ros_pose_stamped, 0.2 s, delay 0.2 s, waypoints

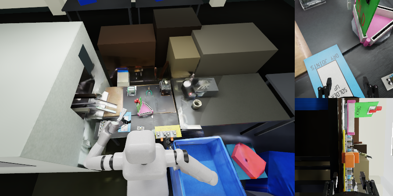R 228 -219 11, 96 26 -1, 1 0 100, 49. L 422 168 92, 57 -30 -77, -47 -88 0, 69. Camera -110 -30 1330, 53 -2 -85, -6 -100 -2
right_pose: {position: {x: 0.2281, y: -0.2189, z: 0.0111}, orientation: {x: 0.430, y: 0.565, z: 0.560, w: 0.428}}
right_gripper: {position: 0.0492}
left_pose: {position: {x: 0.4221, y: 0.1678, z: 0.0924}, orientation: {x: 0.912, y: -0.227, z: 0.332, w: 0.082}}
left_gripper: {position: 0.0694}

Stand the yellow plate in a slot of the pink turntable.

right_pose: {position: {x: 0.2380, y: -0.2159, z: 0.0133}, orientation: {x: 0.426, y: 0.563, z: 0.562, w: 0.431}}
right_gripper: {position: 0.0503}
left_pose: {position: {x: 0.4223, y: 0.1680, z: 0.0925}, orientation: {x: 0.912, y: -0.227, z: 0.332, w: 0.082}}
left_gripper: {position: 0.0695}
